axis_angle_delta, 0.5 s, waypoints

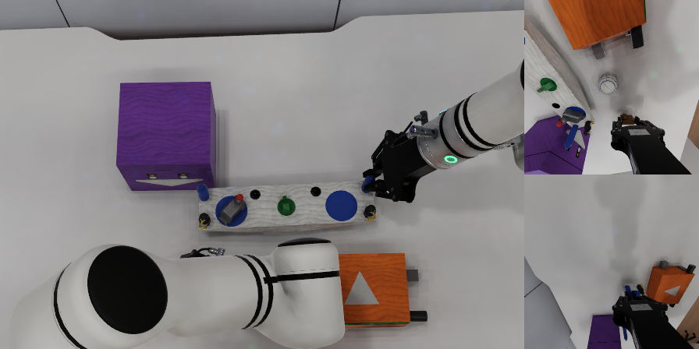R 423 -84 77, 1 42 -91, -100 3 1, 13. L 313 180 34, 17 46 -87, -93 36 1, 40. Camera 162 78 931, 31 -2 -95, -8 -100 0

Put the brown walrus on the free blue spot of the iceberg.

right position: -0.1 0.0 0.0; rotation: 0.60 0.39 -0.70 0.5; gripper: 0.0
left position: 1.6 -3.4 5.1; rotation: -0.92 -0.08 0.38 18.1; gripper: 0.0
